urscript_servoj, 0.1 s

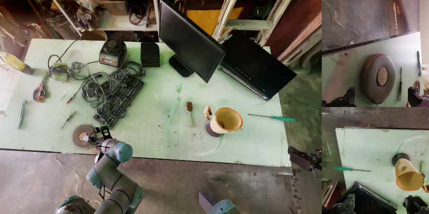R joints 45 -126 111 -95 -70 -41, 376 -366 416, 48 0 -88, 0 100 0, 88. L joints 61 -89 145 -128 -41 -22, 397 463 73, 20 75 -62, 17 60 78, 86. Camera 321 58 948, 31 5 -95, 6 -100 -3
servoj([0.7833, -2.2036, 1.9392, -1.6586, -1.2256, -0.7198]) # right
rq_move(0) # right
servoj([1.0564, -1.5500, 2.5357, -2.2359, -0.7176, -0.3903]) # left
rq_move(6) # left

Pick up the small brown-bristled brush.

servoj([1.0591, -1.5680, 2.5270, -2.2186, -0.7242, -0.3825]) # left
rq_move(1) # left
